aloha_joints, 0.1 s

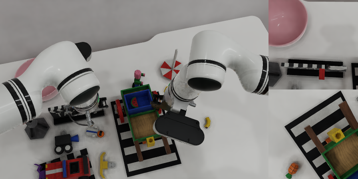R joints 59 102 -128 -80 49 84 -84, 377 -83 128, 22 5 -97, 50 85 15, 27. L joints -72 -90 148 75 -66 -68 -72, 414 106 145, 26 1 -96, 1 -100 0, 11. Camera 111 68 804, 45 -11 -89, -25 -97 0
[-1.254, -1.568, 2.576, 1.315, -1.145, -1.189, -1.251, 0.19, 1.027, 1.777, -2.231, -1.405, 0.858, 1.460, -1.457, 0.45]

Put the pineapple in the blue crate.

[-1.254, -1.568, 2.576, 1.315, -1.145, -1.189, -1.251, 0.19, 1.024, 1.799, -2.231, -1.431, 0.831, 1.549, -1.299, 0.45]
